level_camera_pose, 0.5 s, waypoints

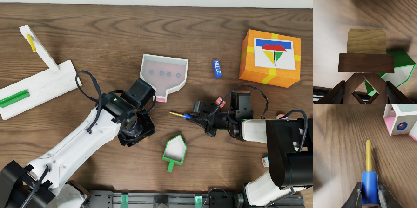R 132 863 250, -81 53 25, 27 -4 96, 15. L -25 776 167, 27 96 -7, 86 -21 46, 40. Camera 892, 2 95 33, 100 -2 0
R533716313419553525527496596015 L494694292527596493586479546040

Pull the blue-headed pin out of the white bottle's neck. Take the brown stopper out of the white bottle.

R532719309418553521526501597000 L487694280568568472548488587000
